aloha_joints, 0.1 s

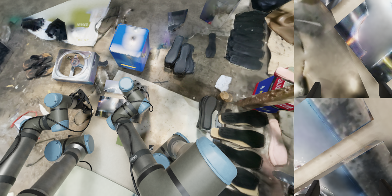R joints -44 -90 -128 -52 95 81, 363 -88 91, -6 4 -100, -58 -81 0, 87. L joints -74 -65 -148 -54 86 58, 297 229 90, 9 -8 -99, -67 -74 0, 87. Camera 190 -261 980, 22 8 -97, 11 -99 -5
[-1.284, -1.127, -2.586, -0.935, 1.494, 1.020, 0.99, -0.771, -1.576, -2.237, -0.902, 1.665, 1.422, 0.99]

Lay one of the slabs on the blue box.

[-1.316, -1.105, -2.610, -0.932, 1.498, 1.013, 1.00, -0.788, -1.557, -2.271, -0.880, 1.672, 1.455, 1.00]
